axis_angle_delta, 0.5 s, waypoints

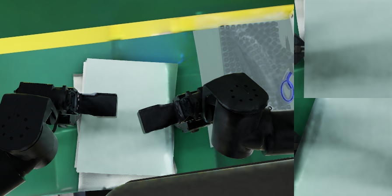R 247 -55 18, -5 19 -98, 99 16 -2, 0. L 295 196 25, -1 -6 -100, -98 19 0, 0. Camera 160 35 896, 17 -2 -99, -12 -99 0

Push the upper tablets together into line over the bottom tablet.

right position: -0.4 1.3 1.0; rotation: -0.79 -0.58 0.21 1.9
left position: -3.1 -0.6 0.8; rotation: -0.45 0.10 0.89 5.4
